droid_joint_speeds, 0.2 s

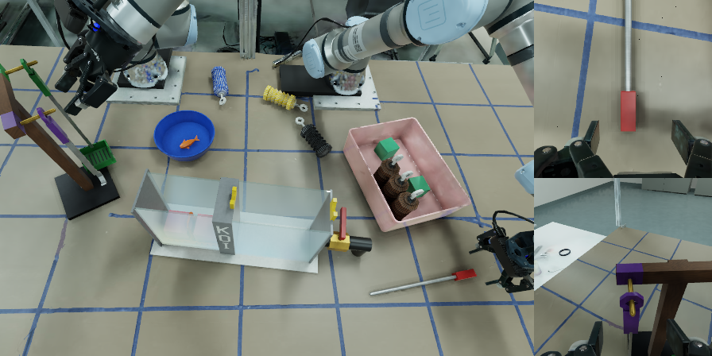R joints 105 -99 117 -134 -143 61, 471 -330 377, 44 -71 -55, -85 -52 0, 64. L joints -59 -132 -71 -69 83 -249, 713 603 74, 2 -13 -99, -98 -18 1, 74. Camera 874 6 796, -50 7 -87, 2 100 7

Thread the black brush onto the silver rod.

[0.00, 0.00, 0.00, 0.00, 0.00, 0.00, 0.26, -0.01, -0.04, -0.01, 0.05, 0.00, -0.01, 0.38]
